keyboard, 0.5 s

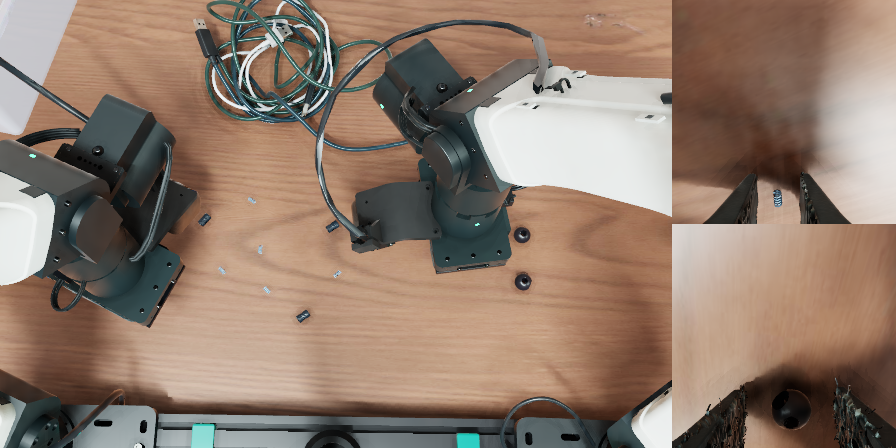R 107 672 209, 1 100 -2, -13 2 99, 40. L -197 672 161, -1 100 -1, 89 0 -45, 21. Camera 685, -1 95 32, 100 1 0

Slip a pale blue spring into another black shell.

R> a4 r15 w7 q1 x5 L> x1
